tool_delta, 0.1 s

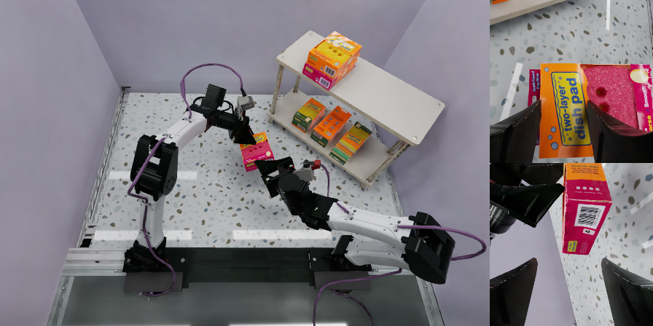R 81 781 397, -32 35 88, 34 91 -24, 71. L 51 806 540, 92 38 -2, 14 -38 -91, 52. Camera 962, 3 88 48, 100 -3 0

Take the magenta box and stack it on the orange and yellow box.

R503495501503500505501 L512510496495503503496
